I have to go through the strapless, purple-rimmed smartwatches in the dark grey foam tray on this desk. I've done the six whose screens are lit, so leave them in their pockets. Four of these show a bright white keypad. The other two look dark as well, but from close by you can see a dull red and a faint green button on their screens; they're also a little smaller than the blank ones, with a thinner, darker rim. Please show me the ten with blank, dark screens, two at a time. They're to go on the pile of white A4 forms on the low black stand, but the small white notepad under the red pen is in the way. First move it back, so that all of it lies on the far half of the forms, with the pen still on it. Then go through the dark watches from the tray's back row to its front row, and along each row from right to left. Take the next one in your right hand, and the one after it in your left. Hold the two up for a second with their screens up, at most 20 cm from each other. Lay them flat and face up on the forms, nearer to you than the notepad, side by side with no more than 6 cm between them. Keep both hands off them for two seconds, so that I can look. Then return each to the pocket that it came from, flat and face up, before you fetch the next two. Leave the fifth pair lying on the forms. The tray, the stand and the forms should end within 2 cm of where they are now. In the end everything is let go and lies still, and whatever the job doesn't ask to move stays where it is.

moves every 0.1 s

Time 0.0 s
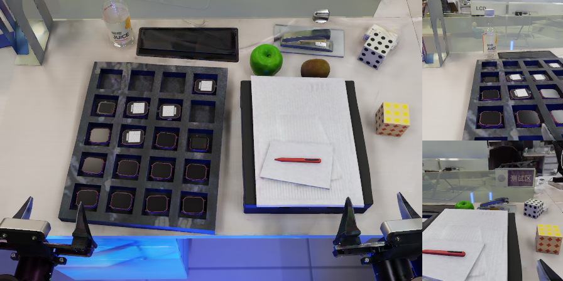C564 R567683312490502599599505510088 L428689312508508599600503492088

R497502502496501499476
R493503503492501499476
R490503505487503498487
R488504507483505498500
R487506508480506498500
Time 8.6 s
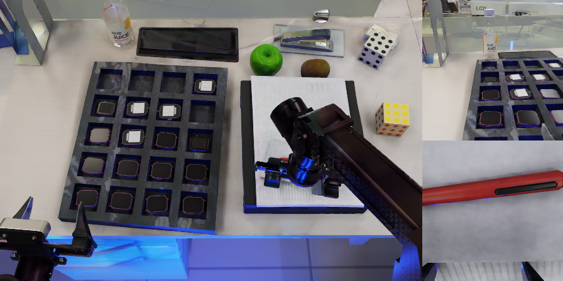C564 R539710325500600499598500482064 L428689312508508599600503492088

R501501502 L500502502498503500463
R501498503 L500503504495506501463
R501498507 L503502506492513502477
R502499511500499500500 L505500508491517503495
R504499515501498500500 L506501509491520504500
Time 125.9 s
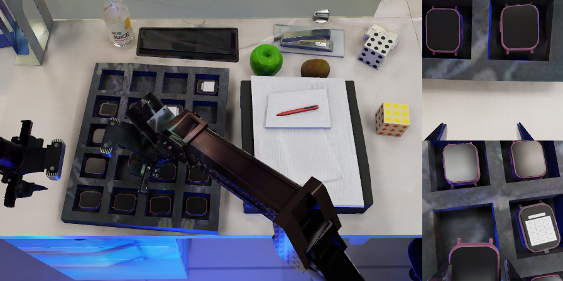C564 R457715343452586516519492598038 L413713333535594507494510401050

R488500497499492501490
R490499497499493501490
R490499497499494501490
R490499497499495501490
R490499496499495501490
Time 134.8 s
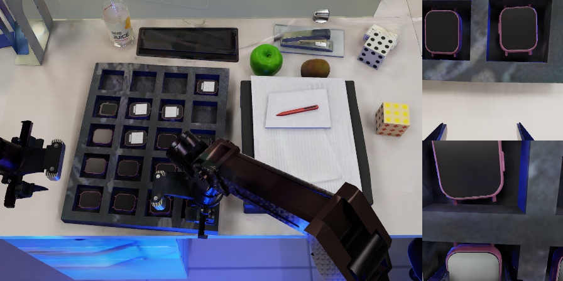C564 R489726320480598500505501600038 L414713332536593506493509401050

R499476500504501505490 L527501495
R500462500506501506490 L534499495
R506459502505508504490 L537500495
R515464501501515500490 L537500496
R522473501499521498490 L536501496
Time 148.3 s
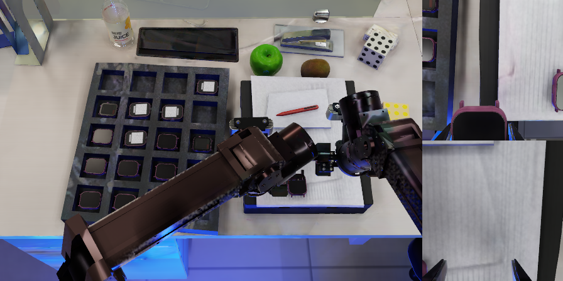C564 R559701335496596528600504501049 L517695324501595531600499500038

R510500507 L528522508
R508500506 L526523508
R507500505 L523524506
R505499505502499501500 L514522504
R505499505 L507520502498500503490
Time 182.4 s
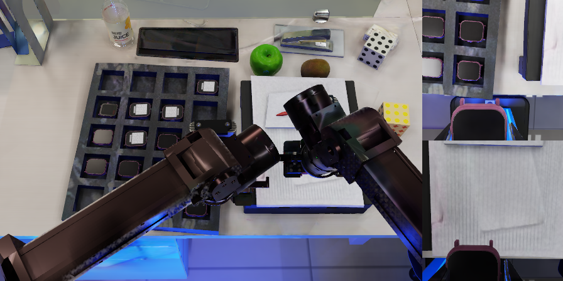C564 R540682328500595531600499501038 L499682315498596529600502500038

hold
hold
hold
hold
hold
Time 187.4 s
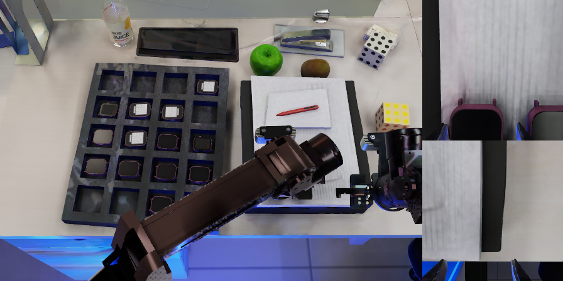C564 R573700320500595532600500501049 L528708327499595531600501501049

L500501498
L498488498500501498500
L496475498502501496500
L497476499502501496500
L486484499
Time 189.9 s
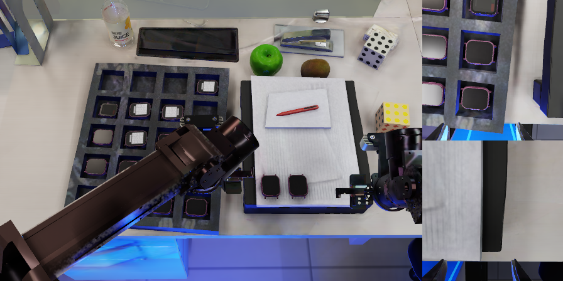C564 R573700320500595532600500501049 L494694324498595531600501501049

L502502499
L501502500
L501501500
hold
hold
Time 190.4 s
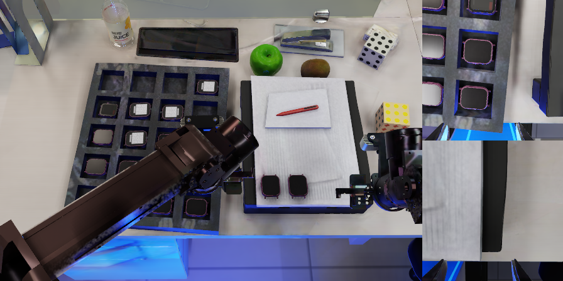C564 R573700320500595532600500501049 L494694324499595530600501501049

hold
hold
hold
hold
hold
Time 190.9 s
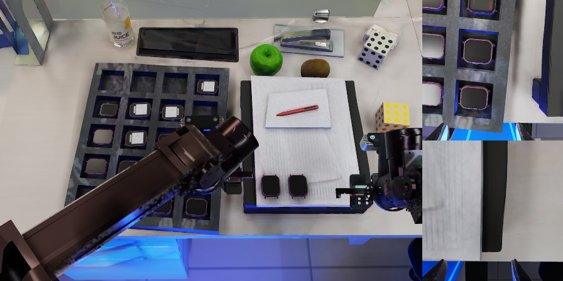C564 R573700320500595532600500501049 L494694324499595530600501501049

hold
hold
hold
hold
hold
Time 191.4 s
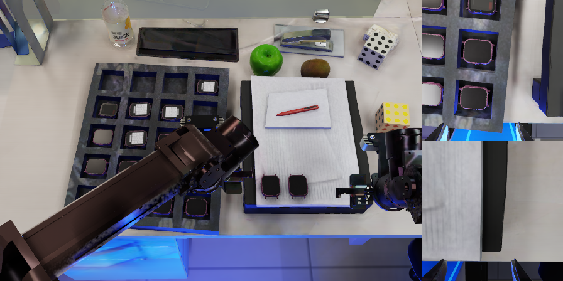C564 R573700320500595532600500501049 L494694324499595530600501501049

hold
hold
hold
hold
hold
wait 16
done
